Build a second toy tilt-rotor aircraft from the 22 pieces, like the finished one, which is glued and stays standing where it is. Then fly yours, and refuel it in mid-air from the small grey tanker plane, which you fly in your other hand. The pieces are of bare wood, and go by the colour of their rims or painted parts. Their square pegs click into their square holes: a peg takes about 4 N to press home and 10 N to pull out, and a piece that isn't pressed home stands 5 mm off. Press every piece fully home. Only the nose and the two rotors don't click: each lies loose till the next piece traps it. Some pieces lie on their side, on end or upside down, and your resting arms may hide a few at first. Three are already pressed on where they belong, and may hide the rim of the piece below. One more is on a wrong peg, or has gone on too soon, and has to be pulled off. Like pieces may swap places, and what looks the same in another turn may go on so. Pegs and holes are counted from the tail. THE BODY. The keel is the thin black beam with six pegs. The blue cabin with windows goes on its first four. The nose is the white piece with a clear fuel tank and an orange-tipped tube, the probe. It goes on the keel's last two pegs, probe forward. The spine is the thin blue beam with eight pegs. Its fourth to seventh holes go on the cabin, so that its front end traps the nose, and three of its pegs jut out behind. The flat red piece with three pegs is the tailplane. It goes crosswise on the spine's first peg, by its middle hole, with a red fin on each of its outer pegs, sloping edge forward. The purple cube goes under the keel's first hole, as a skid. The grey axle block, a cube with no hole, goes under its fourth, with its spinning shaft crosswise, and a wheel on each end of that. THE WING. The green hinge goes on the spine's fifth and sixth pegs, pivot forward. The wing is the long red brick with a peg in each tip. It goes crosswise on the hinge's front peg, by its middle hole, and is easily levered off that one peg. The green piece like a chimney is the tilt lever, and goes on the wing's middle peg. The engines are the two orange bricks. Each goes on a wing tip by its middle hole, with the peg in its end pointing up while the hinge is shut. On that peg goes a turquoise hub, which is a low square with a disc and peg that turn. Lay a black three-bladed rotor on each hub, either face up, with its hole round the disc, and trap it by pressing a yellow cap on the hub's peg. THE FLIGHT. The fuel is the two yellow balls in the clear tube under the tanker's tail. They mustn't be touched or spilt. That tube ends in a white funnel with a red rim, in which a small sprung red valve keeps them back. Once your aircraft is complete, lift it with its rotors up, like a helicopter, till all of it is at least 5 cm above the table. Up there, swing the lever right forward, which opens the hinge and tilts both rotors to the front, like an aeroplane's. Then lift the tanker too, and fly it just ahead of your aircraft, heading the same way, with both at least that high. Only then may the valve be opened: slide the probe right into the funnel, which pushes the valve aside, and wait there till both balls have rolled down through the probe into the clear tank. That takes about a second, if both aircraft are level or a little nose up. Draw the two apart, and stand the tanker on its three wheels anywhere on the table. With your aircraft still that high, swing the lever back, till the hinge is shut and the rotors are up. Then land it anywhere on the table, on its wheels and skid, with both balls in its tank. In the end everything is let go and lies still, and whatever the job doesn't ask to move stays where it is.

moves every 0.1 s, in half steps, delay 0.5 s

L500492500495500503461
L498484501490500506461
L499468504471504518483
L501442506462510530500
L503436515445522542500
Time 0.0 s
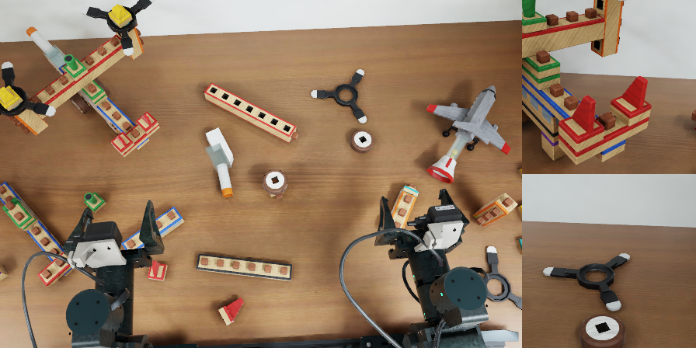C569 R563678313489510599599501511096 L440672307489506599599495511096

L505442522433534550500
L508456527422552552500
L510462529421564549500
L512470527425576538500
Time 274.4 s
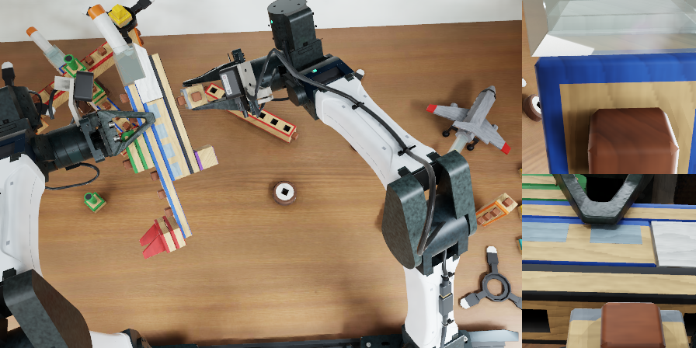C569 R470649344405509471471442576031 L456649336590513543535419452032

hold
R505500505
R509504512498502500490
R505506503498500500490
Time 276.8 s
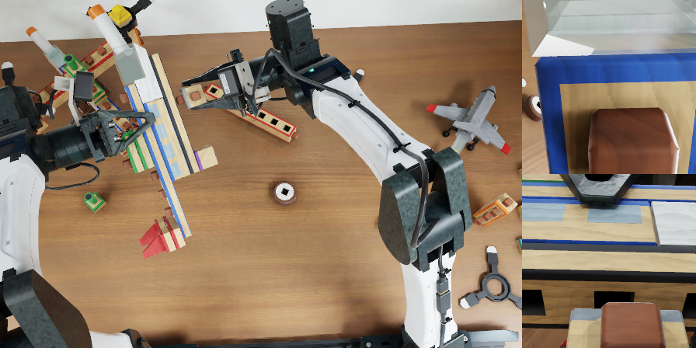C569 R469651345405509471471442576031 L456649336590513543535419452032

R497498497
R494498492500498500490
R492498490
R489496487500496500490
R485496484
R483494484
R487494487
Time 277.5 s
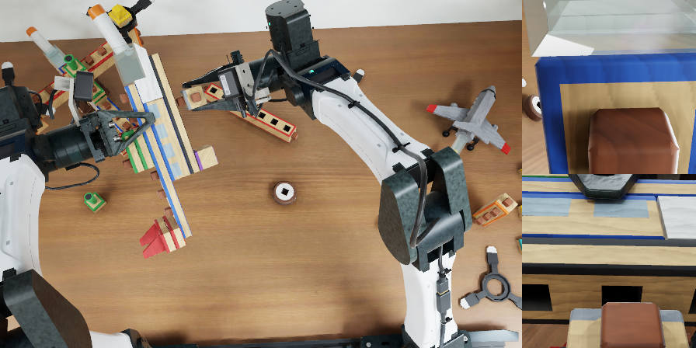C569 R469652345405509471471443577031 L456649336590513543535419452032

R488494489
R490494489
R488494489
R488494489
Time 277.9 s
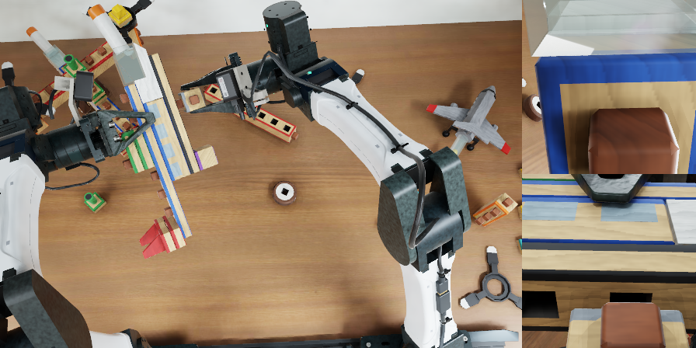C569 R469652344405509470470443577031 L455649336590513543535419452032

R490492489
R490494489
R492494490
R494492490
R494492490
R494492490
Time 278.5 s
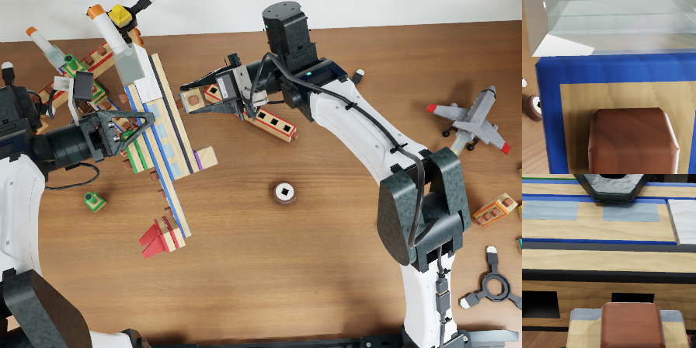C569 R468652344405509470470443576031 L455649336589513543535419452032

R496492491
R496492491
R496492491
R496494491
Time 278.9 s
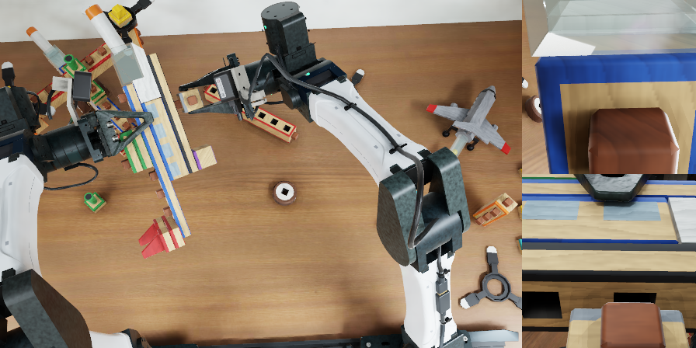C569 R468652344405510470470444577031 L455649337589513543535419452032

R496494491
R496494491
R498494491
R498494491
R497494493
R497494493
R497494493
R497494493
R497494493
R502494499
R509494504
R514494511501500502490
R518490519505502503490
R516488518505504503490
R516488518505502503490
R516488518503502503490
R516488518505504503490
R516488520505504505490
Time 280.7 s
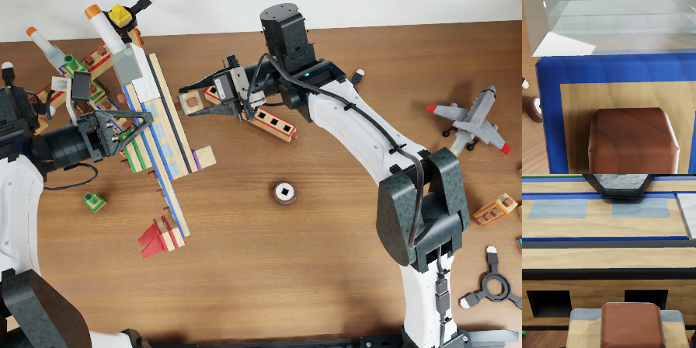C569 R468653344405510470469445578031 L455649337589513543535419452032

R516488518503504503490
R517494514
R515496514
R511492515
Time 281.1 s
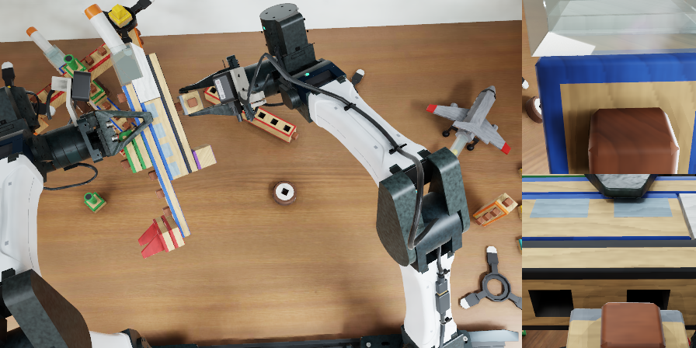C569 R468653344405510470469445578031 L455649337589513543535419452032

R509492514
R509492514 L496500499
R507496512 L496500499
R504500507 L496500499
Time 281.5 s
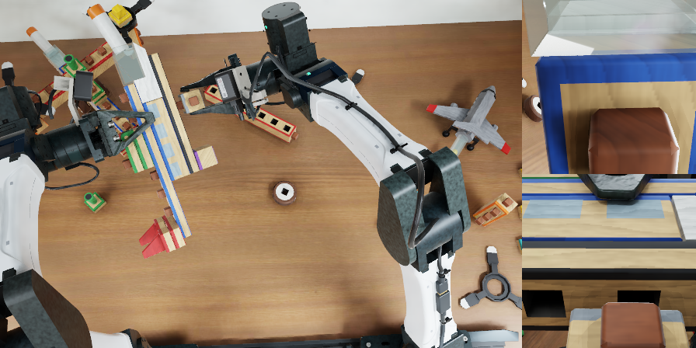C569 R469653344405510470470445577031 L455649336590513543535419452032

R504502507 L496500499
R504504507
R505502505
R501502502
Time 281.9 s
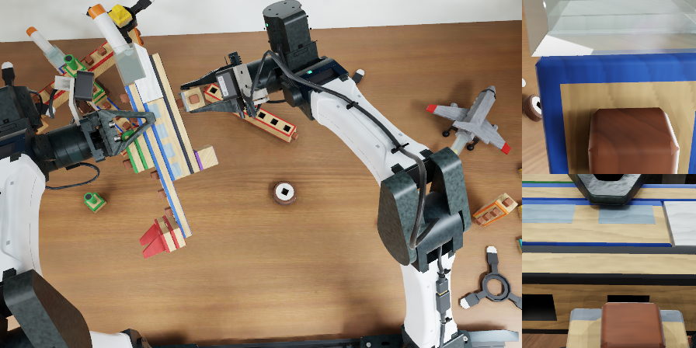C569 R469651344405509470470443577031 L456649336590513542534419452032

R500502502
hold
hold
R503500507
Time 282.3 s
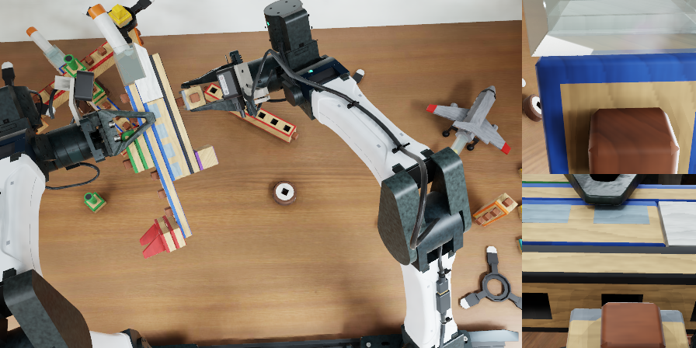C569 R469651345405509470470443577031 L456649336590513542534419452032

R507498512500502500490
R503500503502500500490
R498506491500496500490
R494506490
R493502494500498500490
R493500496
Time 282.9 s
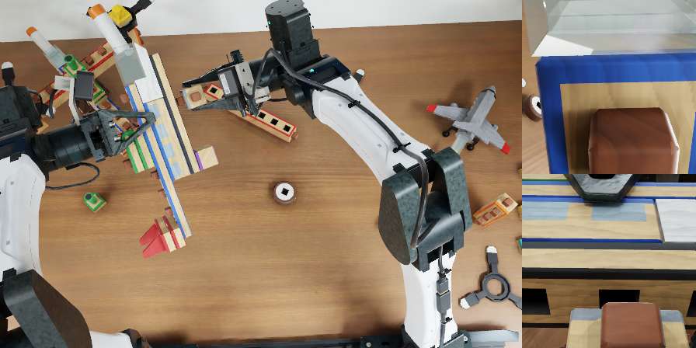C569 R470651345405509471471443577031 L456649336590513542534419452032

R493500496
R495502495
R495504497
R495502497
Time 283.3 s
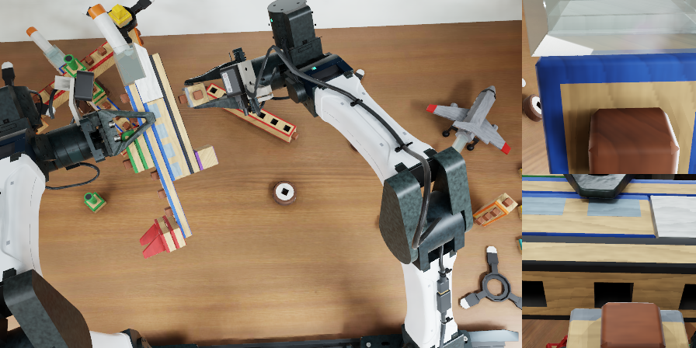C569 R470651346405510471471442576031 L456649336590513542534419452032

R495504495
R495504497
R497504497
R497504497
R497504497
R497504497
R497504497
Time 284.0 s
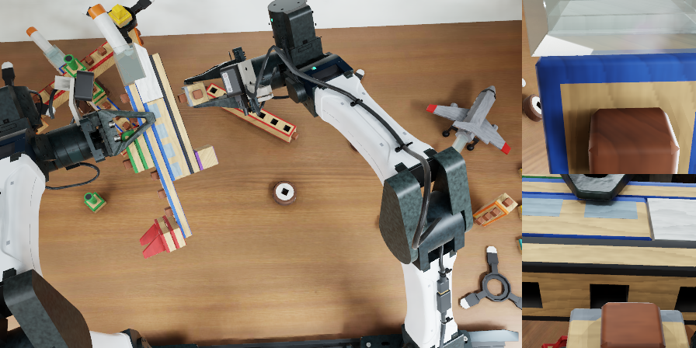C569 R470650346405509471471441576031 L456649336590513542534419452032

hold
hold
hold
hold
